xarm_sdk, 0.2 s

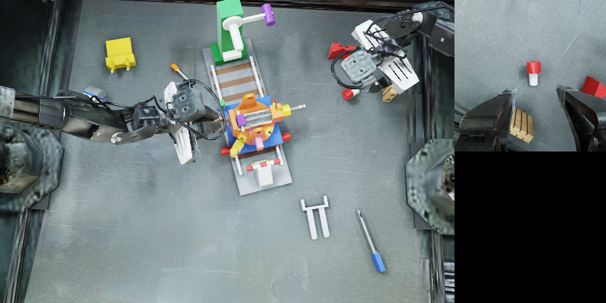R 203 -261 86, -13 22 -97, 81 59 2, 44. L 87 23 114, 25 -85 -47, 96 29 -2, 0. Camera -184 7 948, 25 1 -97, 5 -100 1
right.set_servo_cartesian([203.4, -261.5, 86.3, 178.6, -14.8, 126.3])
right.set_gripper_position(571)
left.set_servo_cartesian([86.5, 23.5, 114.2, -177.9, 62.2, 108.7])
left.set_gripper_position(0)

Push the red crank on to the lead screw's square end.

right.set_servo_cartesian([200.5, -259.8, 80.8, 179.5, -15.0, 127.0])
right.set_gripper_position(581)
